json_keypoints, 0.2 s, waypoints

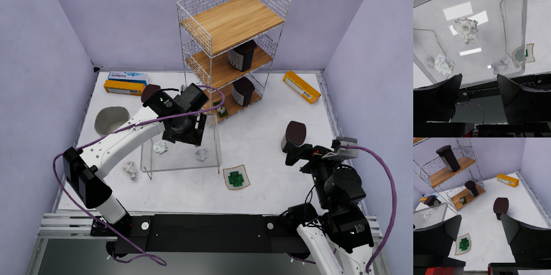R 182 -293 287, 100 2 -9, -1 -96 -27, 91. L 242 73 215, 35 -8 -93, -22 -98 1, 73. Camera -156 -10 940, 49 2 -87, 0 -100 -2
{"right": {"points": [62.2, -294.5, 297.8, 182.2, -238.8, 301.3, 181.2, -346.2, 271.8]}, "left": {"points": [200.5, 83.2, 327.1, 232.1, 27.7, 215.3, 252.3, 118.7, 214.7]}}

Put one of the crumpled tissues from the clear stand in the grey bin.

{"right": {"points": [62.2, -294.5, 297.9, 182.2, -238.9, 301.6, 181.2, -346.3, 272.1]}, "left": {"points": [189.1, 62.5, 327.3, 223.4, 8.9, 215.3, 241.4, 100.7, 215.9]}}
